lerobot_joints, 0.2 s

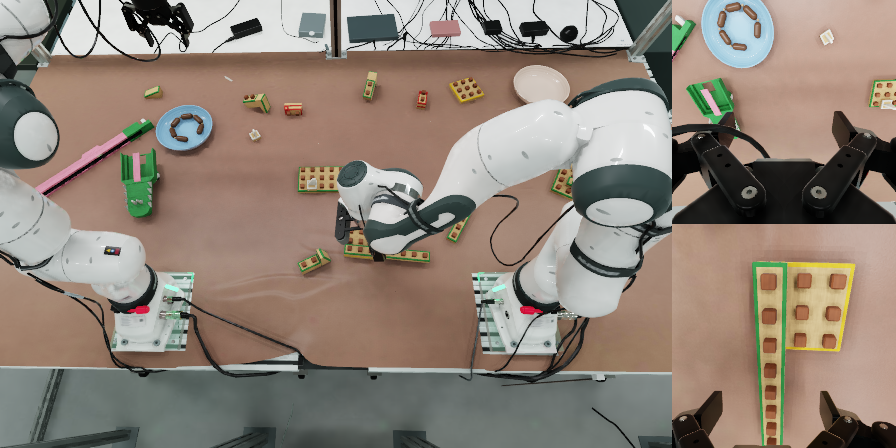R joints 74 8 -3 -139 -2 131 -13, 133 -141 80, -8 -26 -96, 99 -9 -5, 88. L joints -2 1 -9 -95 0 93 -10, 541 411 420, -5 1 -100, -5 -100 -1, 88. Camera -268 -27 1087, 42 2 -91, 0 -100 -2
{"right_j1.pos": 73.8, "right_j2.pos": 8.1, "right_j3.pos": -2.8, "right_j4.pos": -139.5, "right_j5.pos": -1.7, "right_j6.pos": 130.8, "right_j7.pos": -13.2, "right_grip.pos": 100, "left_j1.pos": -2.2, "left_j2.pos": 1.1, "left_j3.pos": -8.9, "left_j4.pos": -95.4, "left_j5.pos": -0.1, "left_j6.pos": 93.0, "left_j7.pos": -9.8, "left_grip.pos": 100}

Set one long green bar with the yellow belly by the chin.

{"right_j1.pos": 75.5, "right_j2.pos": 2.8, "right_j3.pos": -3.2, "right_j4.pos": -146.1, "right_j5.pos": -5.5, "right_j6.pos": 132.9, "right_j7.pos": -8.4, "right_grip.pos": 100, "left_j1.pos": -2.2, "left_j2.pos": 1.1, "left_j3.pos": -8.9, "left_j4.pos": -95.4, "left_j5.pos": -0.1, "left_j6.pos": 93.0, "left_j7.pos": -9.8, "left_grip.pos": 100}
